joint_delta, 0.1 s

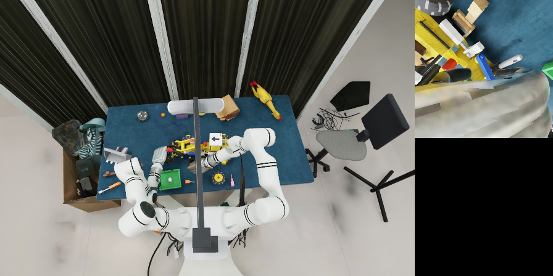R joints 100 -77 -14 -90 65 -33 141, 343 31 116, 65 -1 -76, -51 74 -44, 37, tips -7 87 127, -20 120 149, -18 82 83, -33 77 73, -53 77 67. L joints -63 -104 29 -91 27 98 -20, 405 159 70, 26 -74 -63, 97 20 16, 12, tips -6 97 130, 14 109 156, 19 77 104, 39 77 99, 54 76 80. Camera -154 7 1356, 45 -3 -89, -6 -100 0

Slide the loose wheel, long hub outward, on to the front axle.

R552504424549437391674520t499497503i500504501 L502525514470515519494513t500499502i500502501r500500500
